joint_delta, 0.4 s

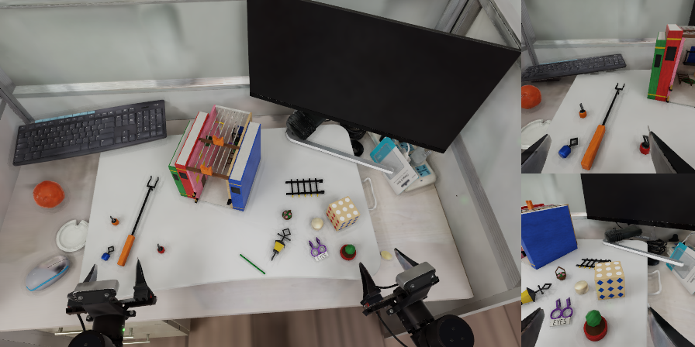R joints 2 2 1 -3 -17 4, 235 -240 110, 94 34 -10, 33 -94 -11, 87. L joints 4 0 0 -2 -1 -1, 244 316 108, 99 6 -10, 6 -100 1, 87. Camera 38 24 851, 49 -2 -87, -4 -100 0

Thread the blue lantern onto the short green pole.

L586674596444608573484
